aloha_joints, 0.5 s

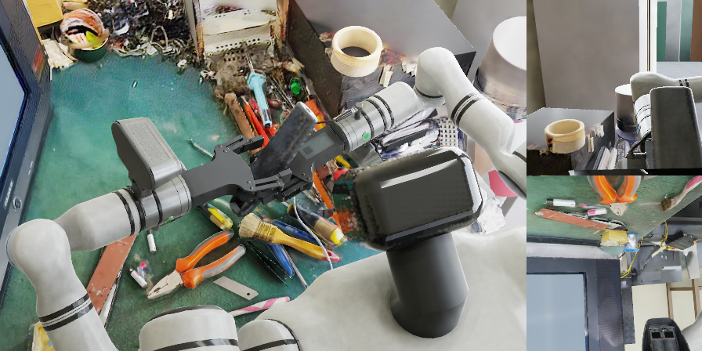R joints 43 110 -89 -48 -65 -92 -97, 295 63 222, -22 97 -7, -97 -23 0, 45. L joints -14 -111 63 107 82 95 -125, 299 50 268, 23 -94 -24, -97 -23 0, 62. Camera -159 221 956, 53 -19 -83, -34 -94 0
[-0.236, -1.940, 1.100, 1.867, 1.440, 1.659, -2.181, 1.00, 0.747, 1.920, -1.549, -0.840, -1.130, -1.612, -1.697, 0.73]

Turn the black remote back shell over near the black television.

[-0.241, -1.936, 1.108, 1.856, 1.437, 1.655, -2.179, 0.55, 0.747, 1.919, -1.549, -0.839, -1.130, -1.611, -1.697, 0.54]
